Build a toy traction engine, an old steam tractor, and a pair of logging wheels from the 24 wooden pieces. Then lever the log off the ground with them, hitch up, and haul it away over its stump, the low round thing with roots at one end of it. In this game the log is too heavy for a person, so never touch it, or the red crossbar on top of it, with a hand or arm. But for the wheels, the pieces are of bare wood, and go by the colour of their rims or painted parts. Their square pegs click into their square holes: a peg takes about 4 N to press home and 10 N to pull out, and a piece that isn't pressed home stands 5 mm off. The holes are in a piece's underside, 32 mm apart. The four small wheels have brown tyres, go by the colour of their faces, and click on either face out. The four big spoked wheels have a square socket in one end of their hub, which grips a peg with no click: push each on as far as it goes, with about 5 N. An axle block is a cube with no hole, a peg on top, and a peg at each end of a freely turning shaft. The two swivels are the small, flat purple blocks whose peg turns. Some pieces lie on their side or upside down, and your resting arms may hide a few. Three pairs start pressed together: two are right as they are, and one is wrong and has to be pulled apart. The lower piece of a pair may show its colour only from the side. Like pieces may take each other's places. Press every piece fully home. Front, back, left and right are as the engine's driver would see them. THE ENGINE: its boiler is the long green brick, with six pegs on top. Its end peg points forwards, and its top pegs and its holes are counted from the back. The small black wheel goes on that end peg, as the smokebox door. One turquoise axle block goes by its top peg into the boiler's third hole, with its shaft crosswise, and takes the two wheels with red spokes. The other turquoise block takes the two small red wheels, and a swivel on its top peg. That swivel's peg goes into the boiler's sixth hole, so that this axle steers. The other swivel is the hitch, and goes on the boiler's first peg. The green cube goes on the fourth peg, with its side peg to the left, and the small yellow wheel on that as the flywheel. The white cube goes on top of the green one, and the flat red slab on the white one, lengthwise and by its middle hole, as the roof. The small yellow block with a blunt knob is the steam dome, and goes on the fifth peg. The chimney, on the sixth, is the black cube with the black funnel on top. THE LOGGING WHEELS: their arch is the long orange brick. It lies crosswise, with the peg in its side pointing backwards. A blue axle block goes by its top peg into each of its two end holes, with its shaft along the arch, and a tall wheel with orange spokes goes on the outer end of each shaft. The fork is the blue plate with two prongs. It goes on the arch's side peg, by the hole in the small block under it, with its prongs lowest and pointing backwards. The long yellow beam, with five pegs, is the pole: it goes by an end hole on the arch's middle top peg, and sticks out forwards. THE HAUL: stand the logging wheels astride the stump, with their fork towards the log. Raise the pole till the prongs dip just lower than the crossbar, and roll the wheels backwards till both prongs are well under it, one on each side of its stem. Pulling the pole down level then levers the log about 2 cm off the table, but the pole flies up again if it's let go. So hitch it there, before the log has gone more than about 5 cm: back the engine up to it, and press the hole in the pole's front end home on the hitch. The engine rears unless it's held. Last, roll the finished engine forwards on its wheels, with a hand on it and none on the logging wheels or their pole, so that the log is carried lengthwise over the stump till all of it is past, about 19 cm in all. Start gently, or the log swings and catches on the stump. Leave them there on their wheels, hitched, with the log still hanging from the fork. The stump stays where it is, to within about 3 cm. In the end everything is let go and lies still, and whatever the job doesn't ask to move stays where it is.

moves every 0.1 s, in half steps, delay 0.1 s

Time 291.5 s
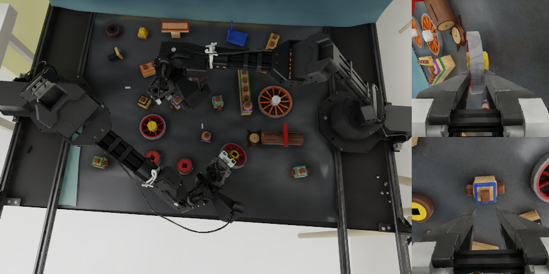C574 R479686342506600503424507435024 L517690294552565555453576455013

L502456498
L500442498
L500442498
L500464498
